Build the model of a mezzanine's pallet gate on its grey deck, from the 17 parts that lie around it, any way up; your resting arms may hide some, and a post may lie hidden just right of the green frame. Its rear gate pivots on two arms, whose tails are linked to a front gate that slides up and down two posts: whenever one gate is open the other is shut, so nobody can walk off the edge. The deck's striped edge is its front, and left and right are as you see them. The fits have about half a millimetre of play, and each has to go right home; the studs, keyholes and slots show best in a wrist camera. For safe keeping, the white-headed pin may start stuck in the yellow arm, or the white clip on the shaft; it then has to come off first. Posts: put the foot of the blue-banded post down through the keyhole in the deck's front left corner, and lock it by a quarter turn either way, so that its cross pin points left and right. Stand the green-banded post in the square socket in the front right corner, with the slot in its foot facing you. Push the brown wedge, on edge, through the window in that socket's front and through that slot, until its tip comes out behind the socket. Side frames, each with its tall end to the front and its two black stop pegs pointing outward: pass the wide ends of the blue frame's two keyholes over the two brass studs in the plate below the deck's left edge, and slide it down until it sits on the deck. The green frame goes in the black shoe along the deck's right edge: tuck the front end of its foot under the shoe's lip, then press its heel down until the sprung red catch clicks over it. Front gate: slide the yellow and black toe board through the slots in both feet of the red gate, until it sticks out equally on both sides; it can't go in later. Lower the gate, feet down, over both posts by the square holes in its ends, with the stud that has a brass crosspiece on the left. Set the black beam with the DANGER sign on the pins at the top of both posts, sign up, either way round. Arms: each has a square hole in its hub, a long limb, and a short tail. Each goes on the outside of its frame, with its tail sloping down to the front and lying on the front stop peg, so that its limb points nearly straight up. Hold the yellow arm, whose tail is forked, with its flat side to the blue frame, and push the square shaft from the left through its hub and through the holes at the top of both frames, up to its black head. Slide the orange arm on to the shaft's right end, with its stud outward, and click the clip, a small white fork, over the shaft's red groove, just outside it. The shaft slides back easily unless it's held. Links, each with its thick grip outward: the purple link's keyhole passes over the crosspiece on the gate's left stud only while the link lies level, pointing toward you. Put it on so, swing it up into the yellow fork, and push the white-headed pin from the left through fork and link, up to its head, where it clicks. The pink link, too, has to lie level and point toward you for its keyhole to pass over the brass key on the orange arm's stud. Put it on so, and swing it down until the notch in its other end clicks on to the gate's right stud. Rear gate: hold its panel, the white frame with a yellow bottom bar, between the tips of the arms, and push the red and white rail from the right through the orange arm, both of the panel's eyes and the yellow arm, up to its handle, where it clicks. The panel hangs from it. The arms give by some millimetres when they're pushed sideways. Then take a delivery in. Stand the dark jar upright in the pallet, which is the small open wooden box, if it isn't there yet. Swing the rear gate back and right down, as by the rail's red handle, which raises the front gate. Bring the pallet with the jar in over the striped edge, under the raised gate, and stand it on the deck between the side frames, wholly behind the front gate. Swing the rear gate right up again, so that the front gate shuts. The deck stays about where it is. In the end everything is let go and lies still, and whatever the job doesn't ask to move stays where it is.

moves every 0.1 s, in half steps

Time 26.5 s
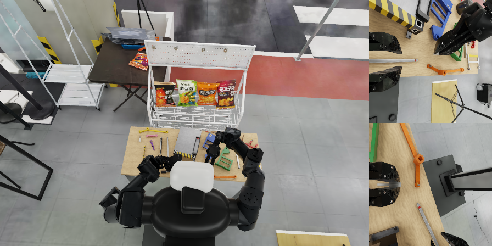C559 R550845370481586454408500538008e593754339 L515836363572569505504503400030e418779292

hold
hold
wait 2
R500506500
R500510500
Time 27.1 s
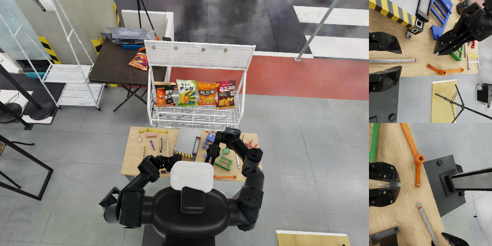C559 R550845370481587454408500538008e592754339 L515836363572569505504503400030e418779292

R502512500
R502514498
R502514498
R501514496
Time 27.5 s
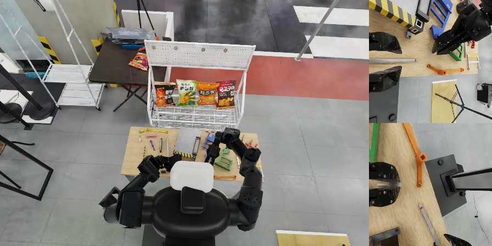C559 R550847371481587454408500538008e589755340 L515836363572569505504503400030e418779292

R501510496e479504505
R500500500
hold
hold
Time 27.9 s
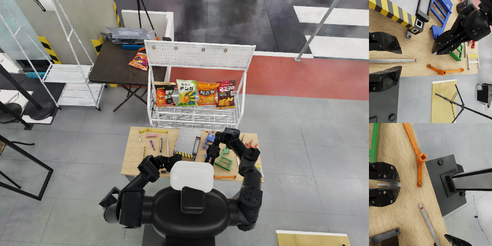C559 R550847371481587454408500538008e588755340 L515836363572569505504503400030e418779293

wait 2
R500502500500500500516 L489486513509512510494
R500502500500500500516 L479474523517522519494
R500500500500500500513 L475466536521526522500
R500500498500500500506 L477472532519526522500
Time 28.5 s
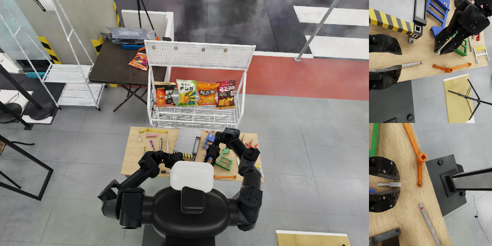C559 R550848371481587454408500538022e588755340 L510832367563578502489512401025e415775300

R502488502 L477476534521526522500
R506474507 L478476532521526522500
R508452517 L476480530519526522500
R506434525 L478480532519526520500
